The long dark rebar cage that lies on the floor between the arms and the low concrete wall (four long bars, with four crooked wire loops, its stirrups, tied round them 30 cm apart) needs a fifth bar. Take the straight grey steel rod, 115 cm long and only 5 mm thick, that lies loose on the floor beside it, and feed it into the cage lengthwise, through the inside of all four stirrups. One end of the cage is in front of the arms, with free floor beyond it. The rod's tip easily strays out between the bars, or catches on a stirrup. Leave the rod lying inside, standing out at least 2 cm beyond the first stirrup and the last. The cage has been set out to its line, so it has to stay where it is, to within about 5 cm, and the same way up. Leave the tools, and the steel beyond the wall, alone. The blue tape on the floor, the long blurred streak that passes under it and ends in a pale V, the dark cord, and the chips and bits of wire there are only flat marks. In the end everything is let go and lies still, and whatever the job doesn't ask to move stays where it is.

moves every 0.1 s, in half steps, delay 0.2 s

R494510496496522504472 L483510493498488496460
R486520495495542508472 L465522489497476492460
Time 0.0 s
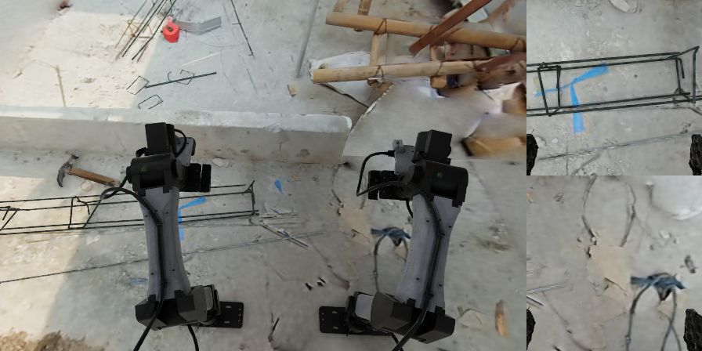C557 R578670347502589545600498499094 L448670354501588548600501496094

R465536489491564515485 L436540475493458489475
R449542486489576519500 L415546467495442484495
R440542483491586519500 L405546462497434484500
R438542481491592519500 L400548460499430484500
R436548479490594521500 L398550460499428484500
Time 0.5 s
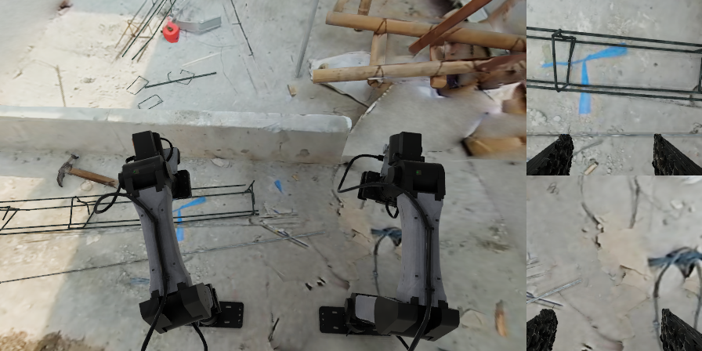C557 R568679346506594534596505471066 L435680348495593538597496522051

R434552479486596521500 L394554460497428484500
R432558481482594522500 L394556460497426484500
R430564480478594520500 L393562462495426482500
R430568476476592520500 L390570461491426483500
R430566474476592520500 L388570461491424483500
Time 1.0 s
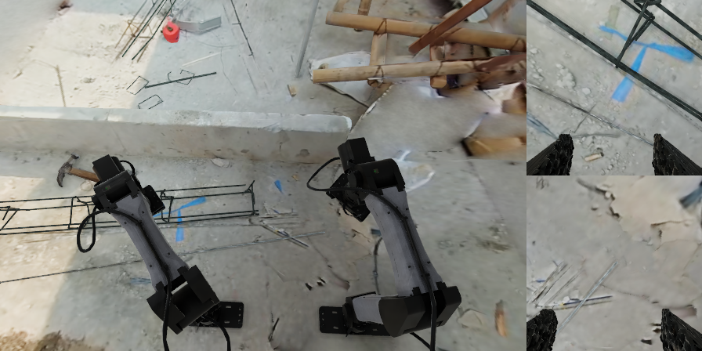C557 R551688345506597522570512429066 L415693336489596527575490566051

R428564476476590520500 L390572457489424485500
R420564478476586522500 L390572453487422485500
R424570480477576518500 L392572449485422485500
R430576482481566516500 L390568449485422485500
R456576479484544503500 L382558453487424489500
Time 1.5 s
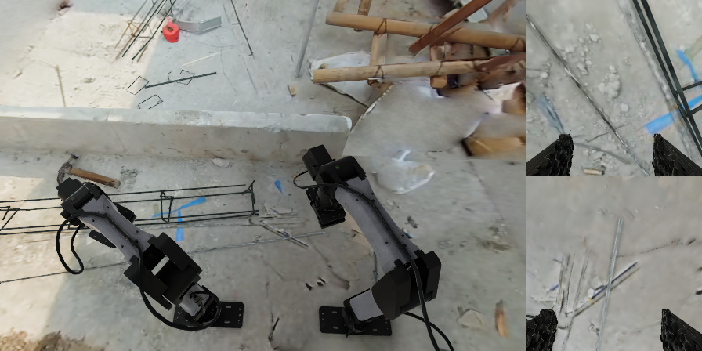C557 R537701343502600508527507404066 L396709326494599513534490593051

R480570478486522495500 L374550456488424495500
R493546483490510495500 L395562466492440499500
R499526486492506495500 L420578474492456501500
R499510488494504496500 L458574481494474498500
R501508486494502496500 L485568485494486496500
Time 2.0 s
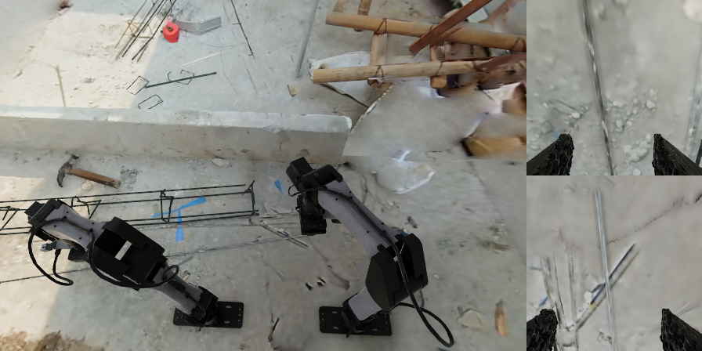C557 R532712342502600502511502401066 L377724319499600504494496600051

R501508484492500495500 L499546484494492496500
R503508482492500495500 L501528484494494496500
R503508482492500495500 L497514486496494498500
R505506482492500495500 L497512486496494498500
R505508482492500495500 L501512484496494496500
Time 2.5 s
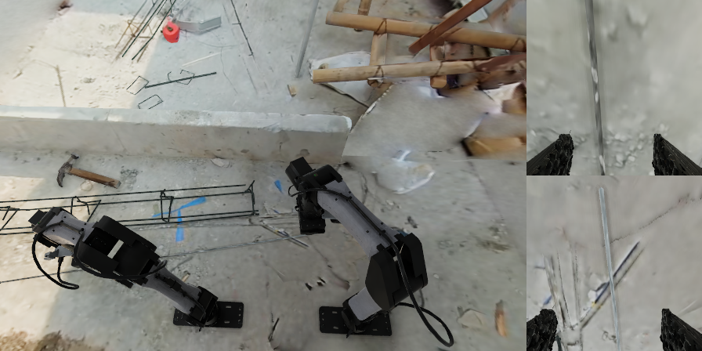C557 R531712342502600503510503401066 L375731319499600504490496599051

R504508480492500495500 L503512484494494496500
R505506482492500495500 L505512484494494495500
R504506480492500495500 L505512484494494495500
R504506480492500495500 L505512484494494495500
R504506480492500495500 L505510484494494495500
R505506482492500495500 L505512484494496495500
R505506482492500495500 L503512484494496496500
R507506481492500495500 L503512484494496496500
R507506481492500495500 L505510484494496496500
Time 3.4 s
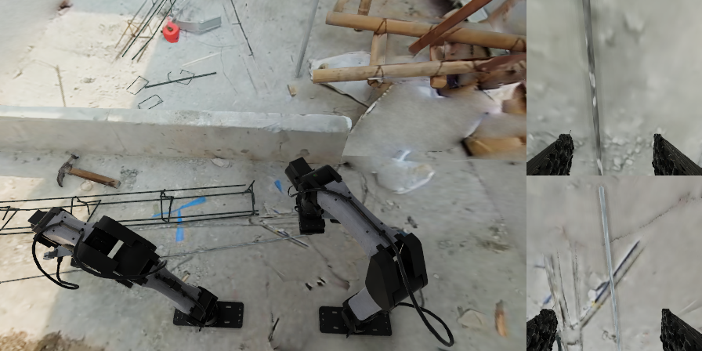C557 R531712342502600503510503401066 L375731319498600504490496599051

R507506481492500495500 L505510484494496495500
R507506483492500495500 L501532482496494498486
R507506481492500495500 L496554478496494500486
R507506483492500495500 L500566476496494498492
R507506481492500495500 L500562478496494498500
R507506483492500495500 L497548484496496498500
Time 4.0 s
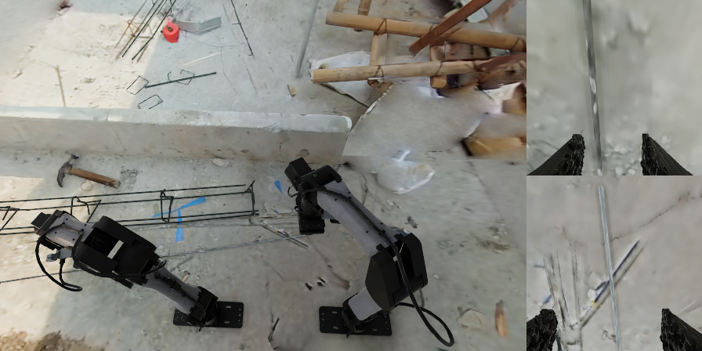C557 R531712342502600503510503401066 L376737317499600504489496599037

R507506483492500495500 L499538486496496498500
R507506481492500495500 L499528486496496498500
R507506483492500495500 L501526484494496496500
R507506483492500495500 L503526484494496495500
R507506483492500495500 L505526484494496495500
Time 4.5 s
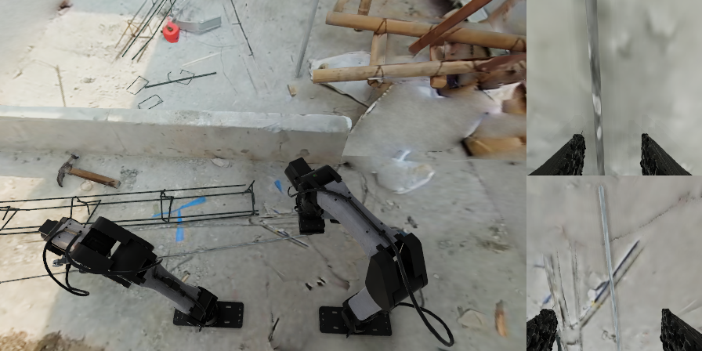C557 R531712342502600503510503401066 L375742317498600504488496599037

R507506483492500495500 L507522483494496495464
R507506481492500495500 L507516483494496495464
R507506483492500495500 L507516485496498494485
R509504483492500495500 L509516487496498494500
R509504485492502495500 L509516487496498494500
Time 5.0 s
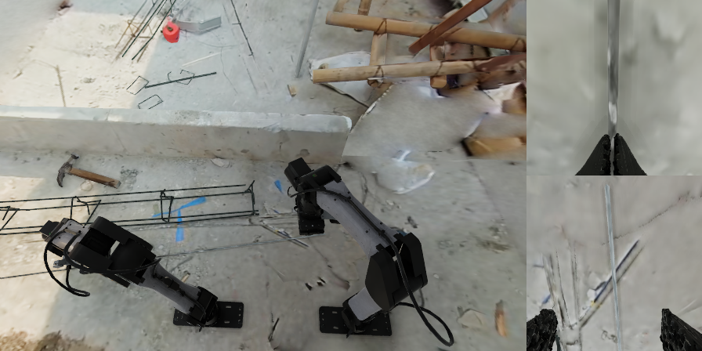C557 R530712342502600503510503401066 L375743317498600503488497599005

R509504485494502495500 L509516487496496494500
R509502485494500496500 L507516487496496494496
R509502485494500496500 L509516487496498494496
R509502485494500496500 L517492483495498490496
R507500487494500496500 L526466480493496487496
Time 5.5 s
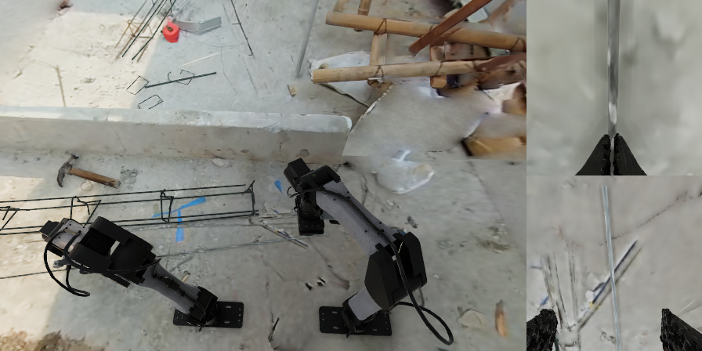C557 R531713342502600502510502401066 L375743317498600503488497599005

R507500487494500496500 L525438482493496489496
R507500487494500496500 L525408484495496490496
R507500487494500496500 L523404488495496492496
R507500487494500496500 L548408496498494498496
R507500489496500496500 L575420504
R505500492 L583438503498494498496
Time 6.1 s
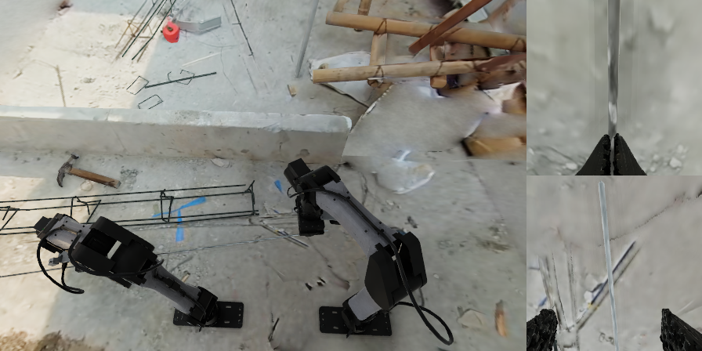C557 R531713341503600501510501401066 L376735316499600502487498599005

R504500496 L601462504498496494496
L606482499495496490496
L612488501495494490496
L580486502496494494496
L578484500498494496496
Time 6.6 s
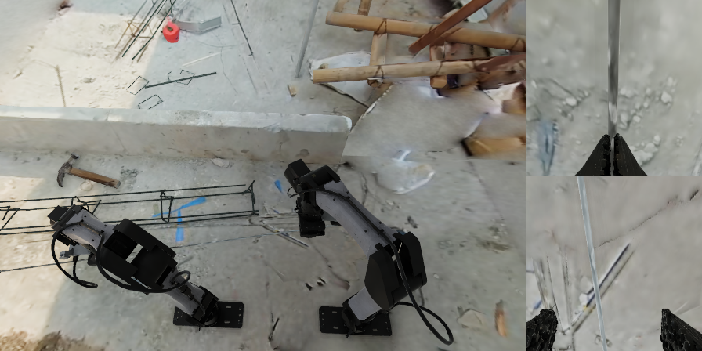C557 R531713340504600500510500401066 L391729319498600503488497599005

L582484499498494496496
L598488500496494496496
L576486502498496496496
L576486500498492496496
L582490497496492496496
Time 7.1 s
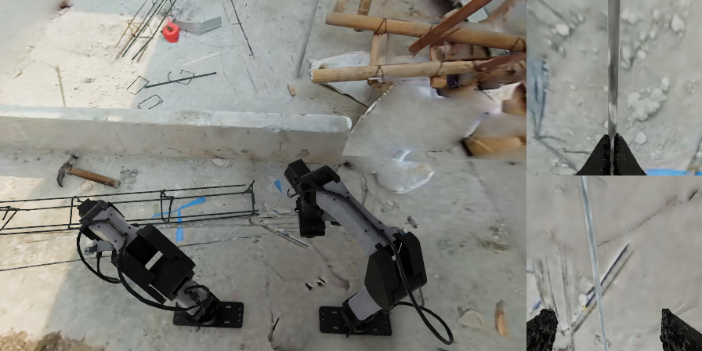C557 R531713340504600500510499401066 L406728322498600503489496599005

L602492498496492494496
L580488496496494496496
L578488492494490495496
L583492489494490495496
L602494490491490493496
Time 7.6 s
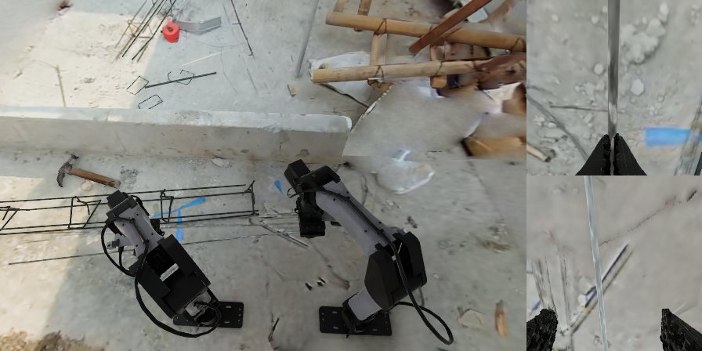C557 R531713340504600500510499401066 L418727326497600505489495599005

L581492483491492493496
L577492484492488495496
L583494483492488495496
L599496486492490495496
L575494482492490495496
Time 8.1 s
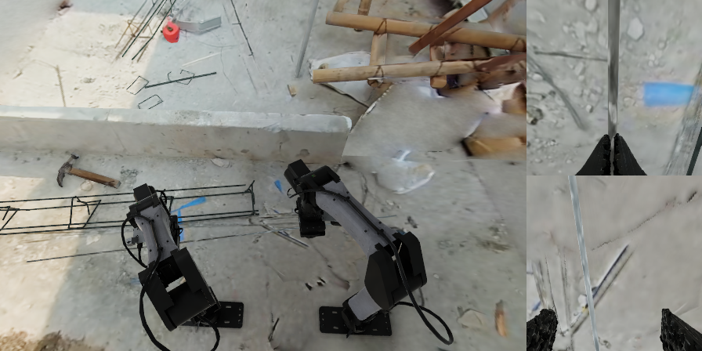C557 R532713340504600500510499401066 L434727329498600506490494599005

L569494480492486495496
L575496482490488497496
L593496484490492497496
L569494480490490497496
R494512504502500504500 L562494477490486499496
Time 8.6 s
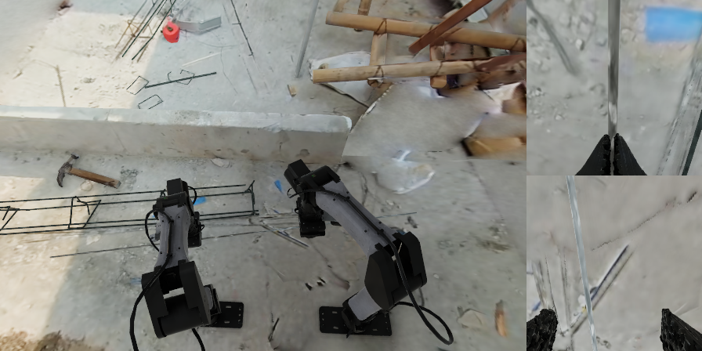C557 R532713340504600500510499401066 L450727332499600506492494600005

R491526509502500506500 L566494479490488499496
R487536517507498509500 L583494483492494499496
R482526526511498513500 L561494483492492499496
R480528526511498513500 L549494486492490501496
R480526526509500515500 L543494490490492501496
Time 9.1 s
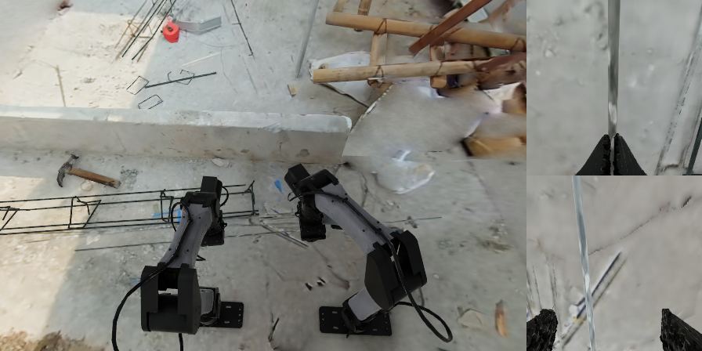C557 R533718339505600498510497401066 L465727333501600506494494600005

R482530522507500515500 L546494494492496501496
R482526522507498515500 L540490499494496500496
R480522522507498515500 L532484503498494500496
R480512522507498513500 L520484504498494500496
R482512520505498514500 L518484505498496500496
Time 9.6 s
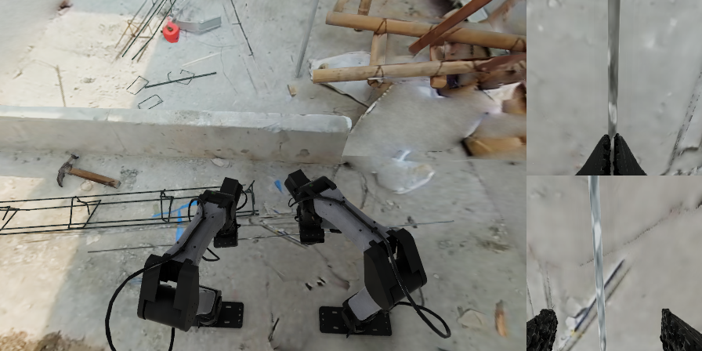C557 R533724339505600499510499400066 L473728332501600503494497600005

R485512515503498512500 L516484503498498500496
R489516511501498512500 L520484504498502500496
R489518509501498510500 L520484504
R489518509501498510500 L520486502498502500496
R489516511501498510500 L518486503
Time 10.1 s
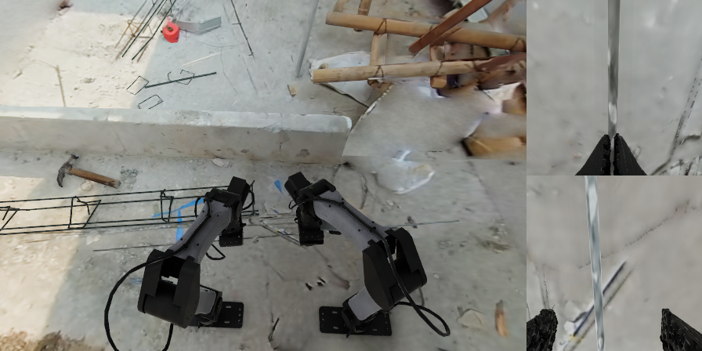C557 R533726338504600499510499400066 L477728332501600503495497600005

R487512513501498512500 L512486503
R487508515503498512500 L508486503
R487506515503498512500 L504486504
R487504515503498512500 L504484504
R487502517503498512500 L504486504
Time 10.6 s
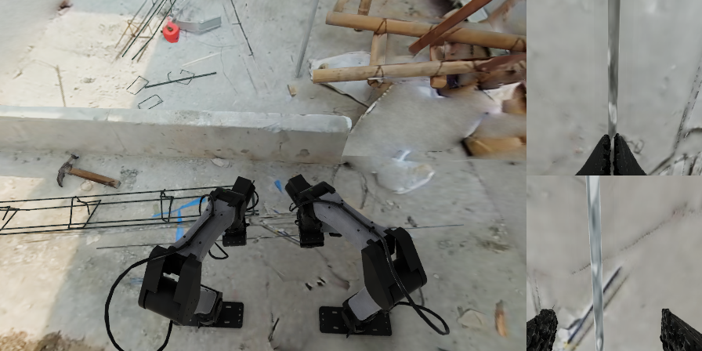C557 R533728338504600498510498400066 L478728332500600502496498600005

R487502517503498510500 L504484504
R487502517503498510500 L504486504
R487502515503498510500 L504486504
R485502515501498512500 L504486504
R485502515501498512500 L504486504
R485502515503498512500 L504486504
R487502515503498510500 L504488500
R487502517503498510500 L499492492
R487502515503498510500 L497498488494502502496
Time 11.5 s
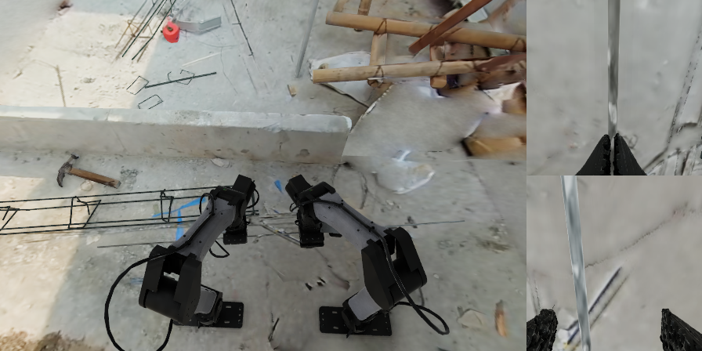C557 R533728338504600498510498400066 L479727334501600504496496600005

R485502515503498510500 L497500486494502502496
R485502515501498512500 L497500486494502502496
R485502515501498512500 L495498488494500502496
R485502515503498510500 L495498488494500502496
R487502515503498510500 L495498488494500502496
R487502517503498510500 L495498488494500502496
R485502515501498510500 L495498488494500502496
R486502525501498512500 L495500488494500502496
R485502535503496510500 L495500488
R483502543503496510500 L495500488
R480496550505496512500 L495500488
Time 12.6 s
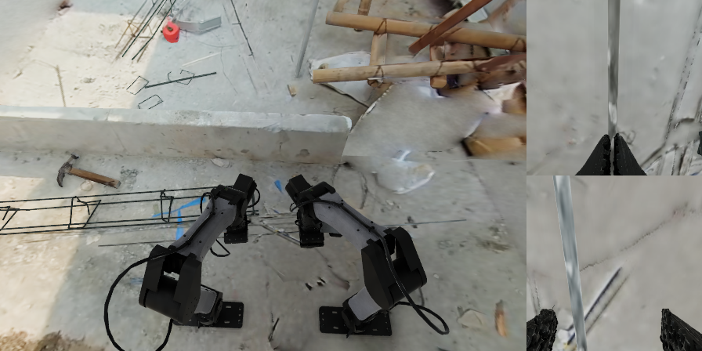C557 R533728338504600497509497400066 L479727334501600504496496600005

R480492546505498514460 L495500488
R481492536505498514460 L495498490
R480494530505496512460 L497498492
R482494528505496512473 L498498496
R482494528505496512485
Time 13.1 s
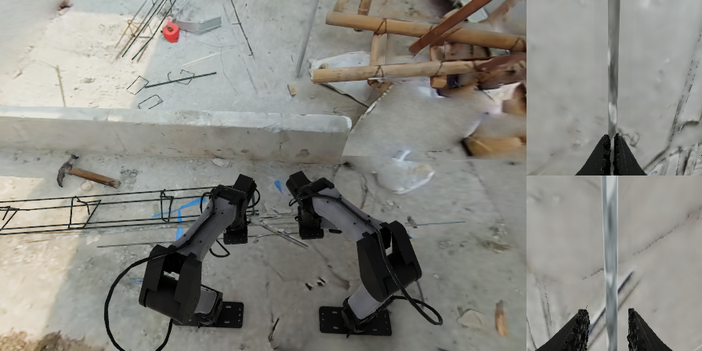C557 R533729341504600497509497400015 L479727333500600502496498600005

R480494530507500511500
R480494530507500511500 L500500496
R480494530507500511500 L500500496
R480494530507502511496 L500500496498502500540
R480494530507502511496 L500500496498502500540
R480494530507502511496 L500500496498502500527
R480494530507500511496
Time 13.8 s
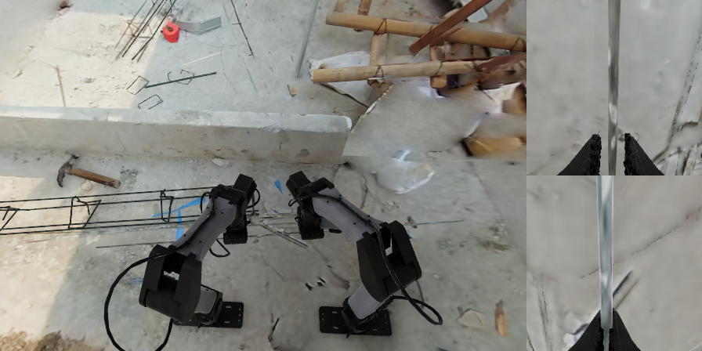C557 R533729340504600496511496401005 L479726333500600502495498600043

R480494530507502511496
R484494525507500511496
R486494523505500510496
R512494521505498510496
R535494517505494510496
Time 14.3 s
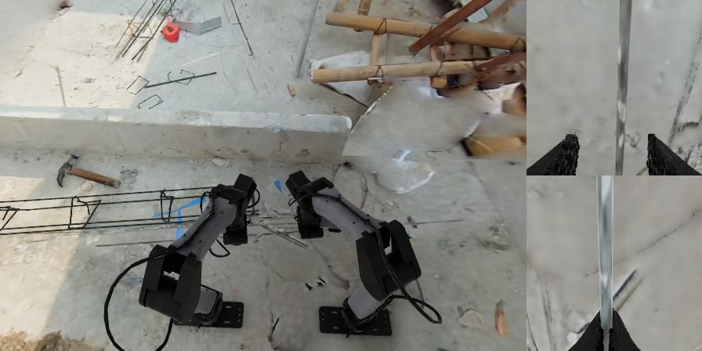C557 R533729341504600497511497401005 L479726333500600502495498600044

R561494513505492508496 L497486492498500500500
R575494504505488508496 L497470488494500500500
R574488500507486507496 L495458484494500500500
R574488502509486509496 L500448496
R576490500509486507496 L504446504
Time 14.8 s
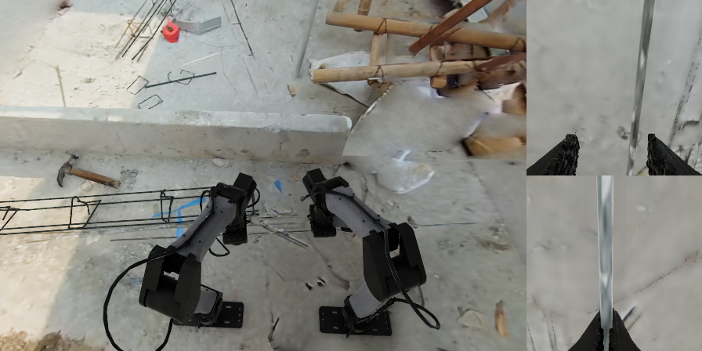C557 R546730342503600496509495400005 L479723333499600501495499600044

R578492500507488507496 L509442515
R552492504508486505496 L507462509
R552492504508486505496 L513478517496500502500
R560492501508486505496 L518488529
R576492502508490505496 L528486548498500504500
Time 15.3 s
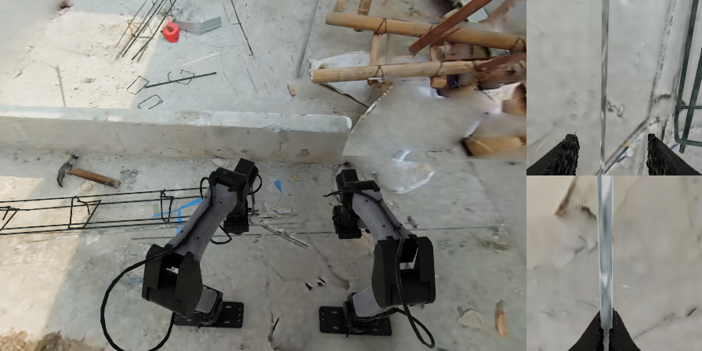C557 R561729341502600495509495401005 L480713337499600502496498600044

R558492503508490505496 L521490540
R554492504508488505496 L519490537
R562492503510488503496 L517490537498496504500
R578492502510490503496 L524486548498496504500
R561492505510490503496 L517492537498496504500
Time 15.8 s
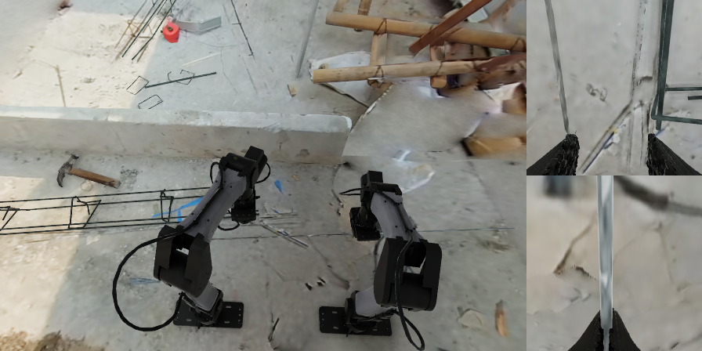C557 R575729339501600495509495401005 L486710346499600501499499600044

R559492509510488501496 L515494535498496506500
R567492513510488501496 L515492539498496506500
R584492515510490501496 L522490554500496506500
R568492521510492501496 L515496539500496506500
R568494523510490499496 L505508532500494506500
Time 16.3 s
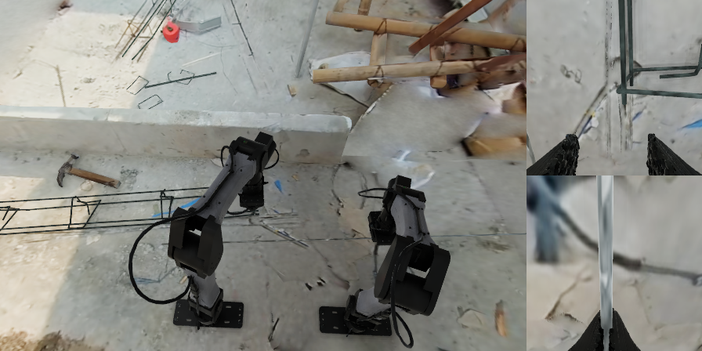C557 R589729336500600494506494400005 L492707356499600502500498600044

R574494518510490499496 L498516528498494506500
R592494517510492499496 L501520540500492506500
R574492518510494499496 L499520534502492506500
R574492518510492497496 L492522525502492506500
R578492516510492497496 L488522523502492506500
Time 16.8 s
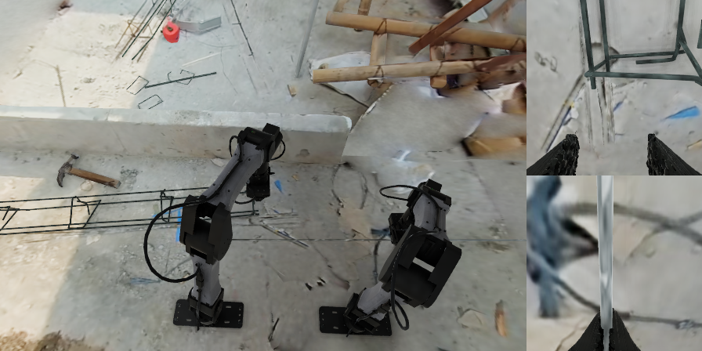C557 R604730335500600494504494400005 L495709362499600500500500600044

R593494513510492499496 L488528527502490506500
R575494510508494499496 L488526527502490506500
R573494510508492499496 L488518527506492504500
R575494510506492500496 L488508527508492503500
R591494509506494500496 L488506525510492503500
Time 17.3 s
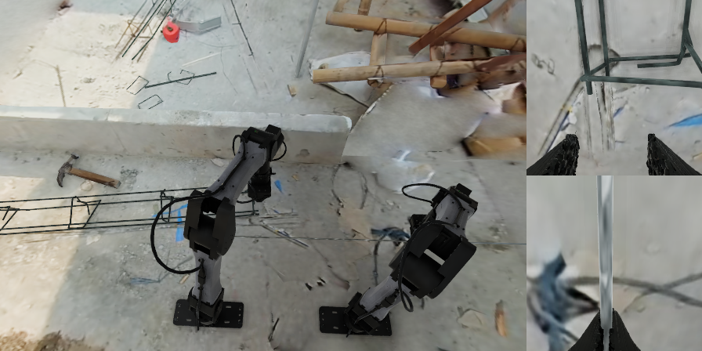C557 R617730334500600495503495400005 L495712363497600497500503600044

R568496503506496502496 L488506525510492501500
R564496499504494502496 L488506525510492501500
R566496499502492504496 L488506525508492503500
R584496499502494504496 L488506523508492503500
R594498492 L488506523508492503500
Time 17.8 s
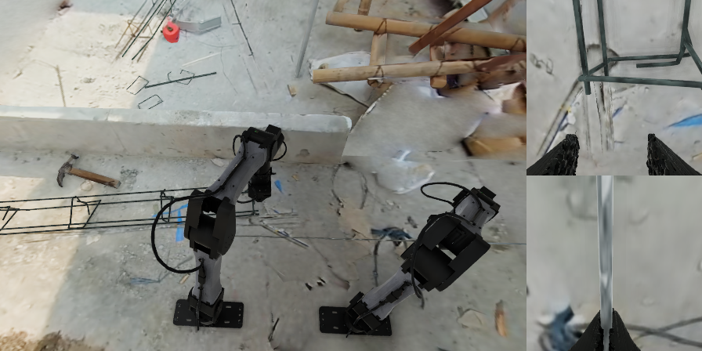C557 R631729334501600496503496400005 L495712363498600498500502600044

R589498489502496504496 L488506523508492503500
R584498491500494506496 L488506523508492503500
R584498493500494506496 L488506523508492503500
R584500491502496504496 L488506521508492503500
R583502487 L491506517506494502500
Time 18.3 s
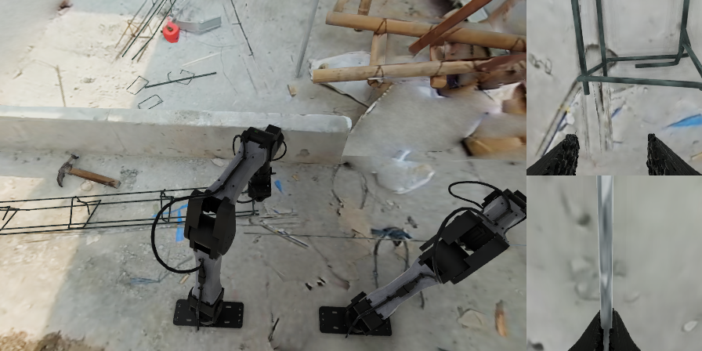C557 R651729334501600497500497400005 L495712364497600499499501600044

R579504490502502502496 L495506508
R576508494504506500496 L496506504
R550508496504506502496 L496506502
R514514497504510502496 L496506500
R490518497504516500496 L496506500
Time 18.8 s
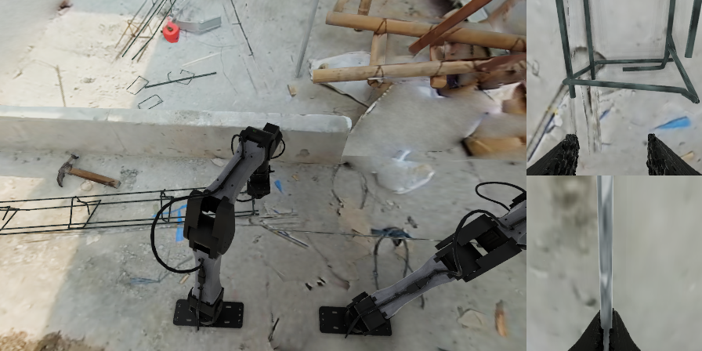C557 R668730333503600498496498400005 L494712366497600502497498600044

R474522498504520500496 L498506500
R476508502508522495496 L496506500
R493478511511520485496 L496506500
R503460516513514483496 L496506498
R506464520513510485496 L498506498
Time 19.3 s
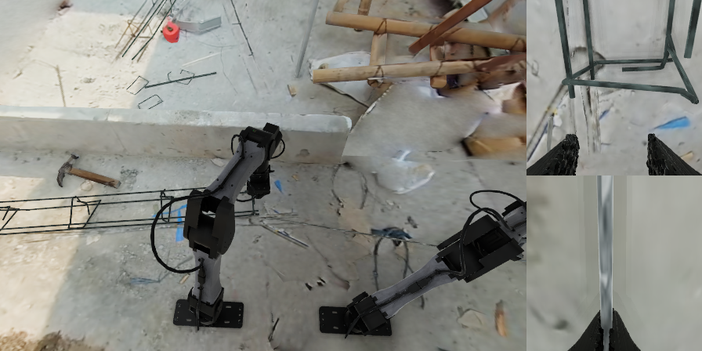C557 R661739329496600494486493401005 L494712366497600502497498600044

R503472518511506487496 L498506500
R497478516509504491496 L496506498
R493478515509504491496 L496506498
R495474516509502491496 L496506498
R495472514509502489496 L496506498
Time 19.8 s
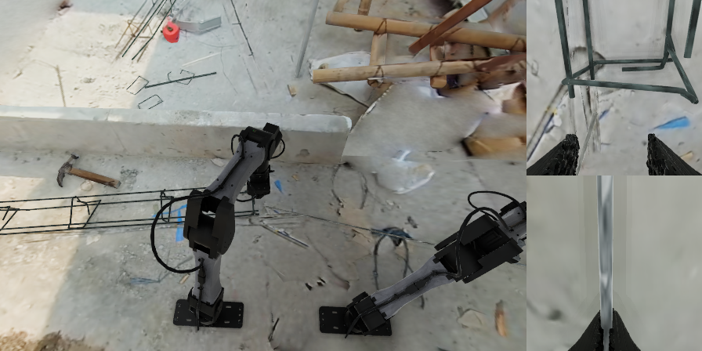C557 R659740329496600494481493402005 L494712366497600502497498600044

R503468518511502489496 L496506498
R507468517511502489496 L496506498
R511468517511500489496 L498506498
R511470517511500489496 L498506496
R511470517509500489496 L500504496
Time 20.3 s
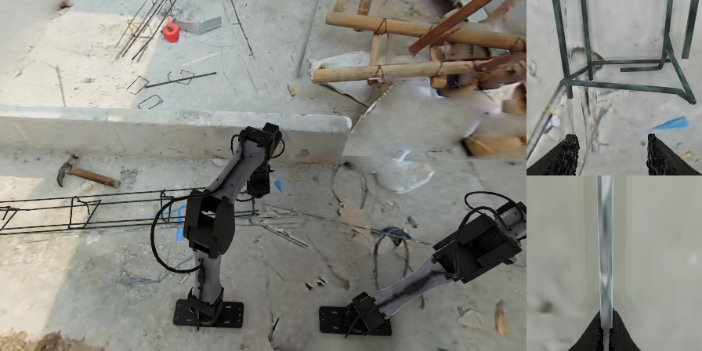C557 R657740328496600494480493402005 L494712366497600502497498600044

R511470517509500489496 L500504496
R511470517509500489496 L500502496
R511470517509500489496 L500502496
R509470517509500489496 L500504496
R509472515509498491496 L500504496
R507480511507500493496 L500504496
R505490508506500498496
R502496506
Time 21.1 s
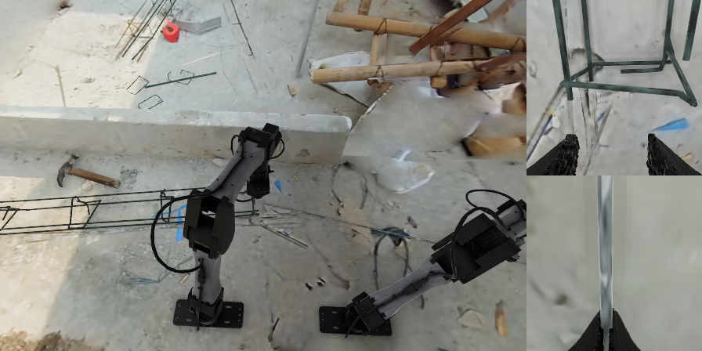C557 R658737330500600496480496402005 L494713366497600502496498600044

R502494506
R502496506
R502496506
R502496506
R502494506
R502496506
R502494506
R502496506
R502496504
R486496505506500498496
R470494506508500495496
R453494510508500495496
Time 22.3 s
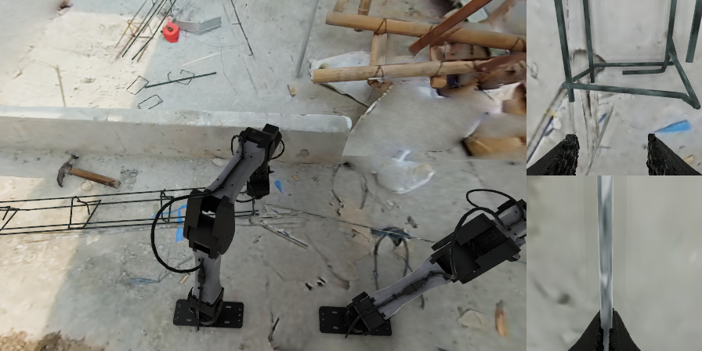C557 R658737330500600496480496402005 L494713366497600502496498600044

R449488518510498495496
R449490534510496495496
R445494543508496497496
R442498557506494500496
R439500567506492502496
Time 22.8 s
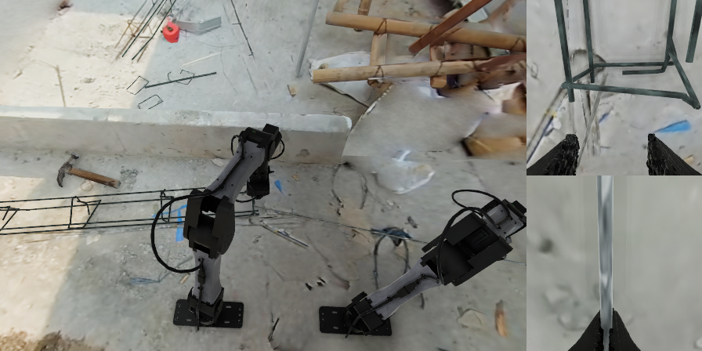C557 R646736332501600498482498402005 L494713366497600502496498600044

R456500554506496500496
R456498554504496500496
R452498554504496500496
R460496547
R456494552504494500496
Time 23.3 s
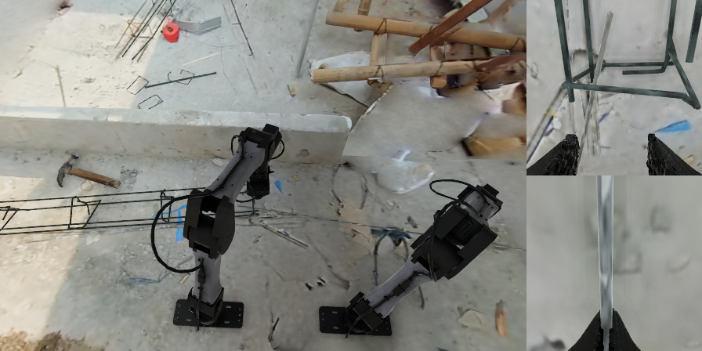C557 R635736343501600498488498401005 L494713366497600502496498600044

R454492554504494500496
R464492547504496500496
R454496550502494502496
R448498550500494504496
R457498544
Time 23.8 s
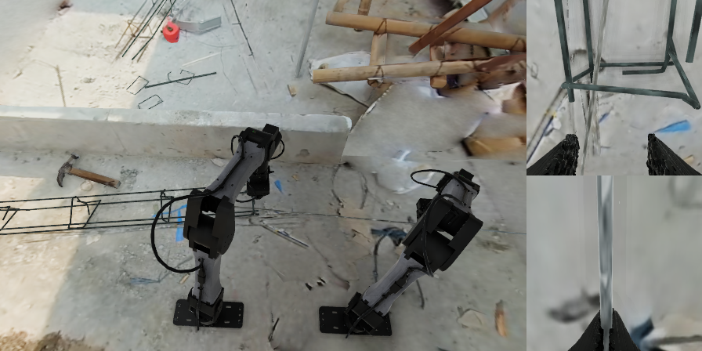C557 R625736353501600499495499400005 L494713366497600502496498600044

R447504544496494506496
R441510541493494509496
R448516530489496509496
R440520533489496509496
R436524533489496509496
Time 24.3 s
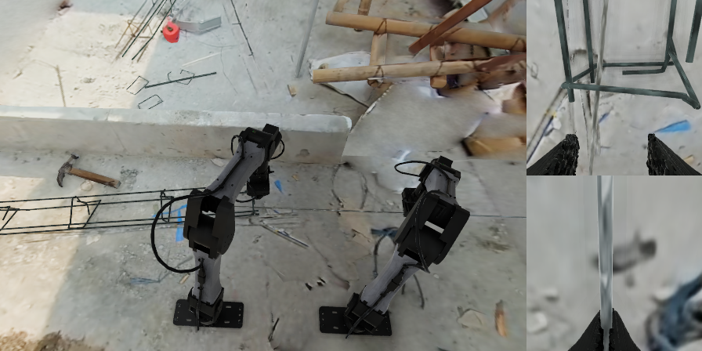C557 R615734363502600500502500400005 L494713366497600502496498600044

R448524524489496509496
R440522529491496507496
R436520529491496507496
R446520522491498507496
R438522525491496507496
